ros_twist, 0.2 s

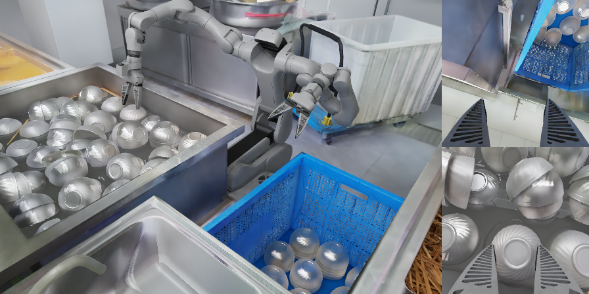R 536 -443 726, 30 5 -95, 18 -98 0, 85. L 344 328 816, 93 -2 -38, -10 95 -29, 119. Camera 1341 890 1484, -61 -55 -56, -67 74 0

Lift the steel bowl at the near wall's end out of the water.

right_twist: {linear: {x: 0.001, y: 0.000, z: -0.018}, angular: {x: 0.00, y: 0.00, z: 0.00}}
right_gripper: {position: 0.082}
left_twist: {linear: {x: 0.000, y: 0.000, z: 0.000}, angular: {x: 0.00, y: 0.00, z: 0.00}}
left_gripper: {position: 0.119}
